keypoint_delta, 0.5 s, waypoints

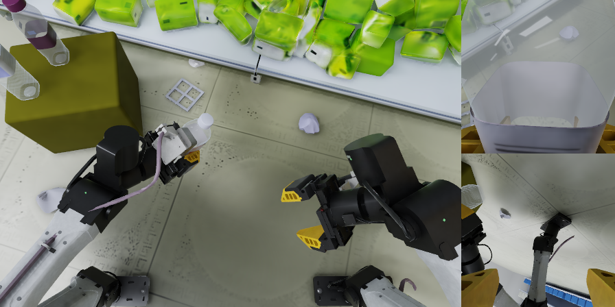R 117 584 89, -68 73 0, 41 37 -84, 64. L -96 657 256, 66 49 57, 56 18 -81, 46. Camera 893, 0 94 34, 100 0 0

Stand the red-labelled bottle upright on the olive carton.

R501496500493492501499500497 L459444581436429612444439540
